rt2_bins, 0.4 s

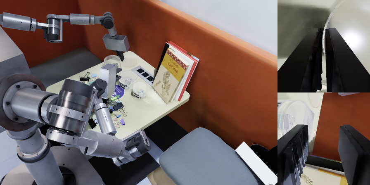R 438 3 139, 82 47 -34, 30 17 94, 31. L 625 236 17, 20 -6 -98, 42 -90 14, 4. Camera -107 -822 939, 46 56 -69, 77 -64 -1

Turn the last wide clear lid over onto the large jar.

0 128 128 128 128 128 128 148 133 130 156 128 128 128 255
